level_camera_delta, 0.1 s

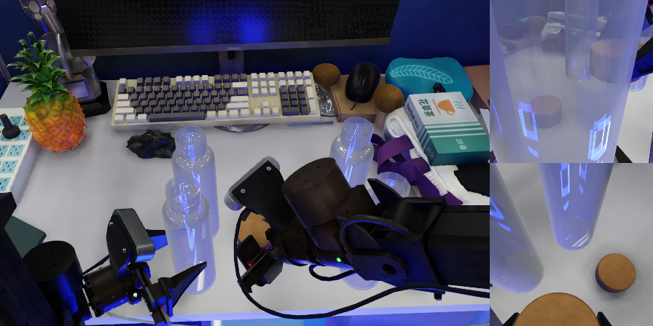R 15 507 343, -55 67 50, 66 -2 75, 49. L -83 544 342, 85 8 52, 52 -1 -85, 63. Camera 625, 0 72 69, 100 0 0

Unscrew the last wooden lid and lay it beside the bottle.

R495531500501504503459 L500500500500500500459
